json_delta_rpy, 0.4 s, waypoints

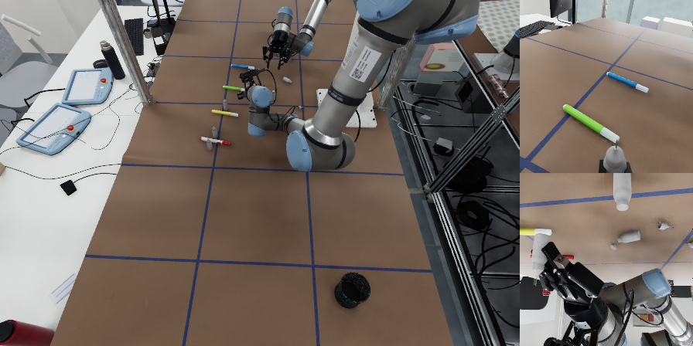R 359 -47 199, 18 94 -28, -98 19 0, 47. L 475 -8 87, 23 -80 -56, -93 -35 11, 20. Camera 383 1114 1006, 2 -57 -82, -100 -3 0

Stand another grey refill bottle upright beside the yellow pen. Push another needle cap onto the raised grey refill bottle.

{"right": {"position": {"x": 0.0, "y": 0.0, "z": -0.2}}, "left": {"position": {"x": 108.3, "y": 91.9, "z": -43.6}, "rotation": {"roll": 7.6, "pitch": -2.9, "yaw": 33.6}, "grip": 0.00}}
